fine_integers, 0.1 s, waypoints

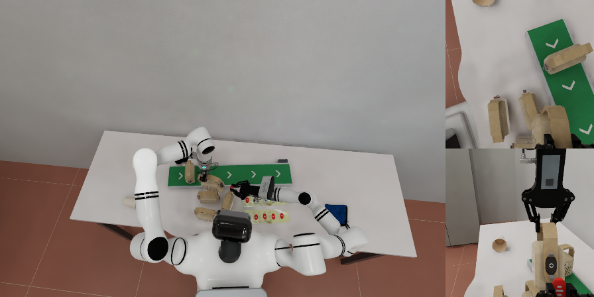R 305 -19 272, 29 87 -40, 95 -32 -1, 17. L 346 107 303, 2 7 -100, 95 -31 0, 22. Camera -120 2 1398, 49 2 -87, 1 -100 -2
30501,-1931,27177,-17930,-12737,-11603,1687,34613,10720,30261,-25081,-18186,-866,2194

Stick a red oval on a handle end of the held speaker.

30864,-1007,27623,-17926,-12817,-11563,960,34612,10675,30301,-25109,-18178,-793,0
